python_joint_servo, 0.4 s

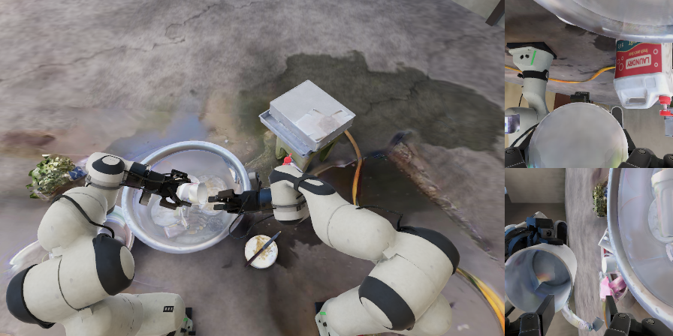R joints 20 -11 17 -147 115 126 -47, 356 133 340, 9 97 -23, -6 -23 -97, 54. L joints 2 -9 15 -136 -54 83 -51, 381 204 361, -19 -91 -37, 98 -17 -7, 77. Camera -110 9 1282, 55 -2 -84, -4 -100 0
right.servo_j([0.349, -0.187, 0.305, -2.568, 2.004, 2.194, -0.813])
right.gripper.move(0.054)
left.servo_j([0.038, -0.157, 0.255, -2.374, -0.950, 1.457, -0.883])
left.gripper.move(0.077)

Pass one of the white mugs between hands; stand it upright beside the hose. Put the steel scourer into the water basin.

right.servo_j([0.361, -0.136, 0.327, -2.521, 2.082, 2.225, -0.885])
left.servo_j([0.029, -0.236, 0.230, -2.439, -0.969, 1.506, -0.933])
left.gripper.move(0.037)
